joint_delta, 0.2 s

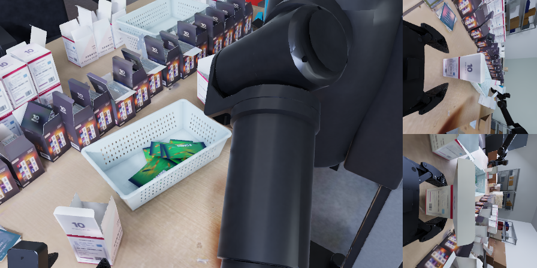R joints -3 -45 17 -63 -28 -28 64, 411 -276 74, 39 85 -36, 92 -40 7, 79. L joints 35 52 14 -78 32 -26 -66, 284 394 88, 43 -77 -47, -87 -48 0, 92. Camera -147 578 770, 44 -60 -67, -81 -59 0

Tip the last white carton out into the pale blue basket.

R486523503550481502525495
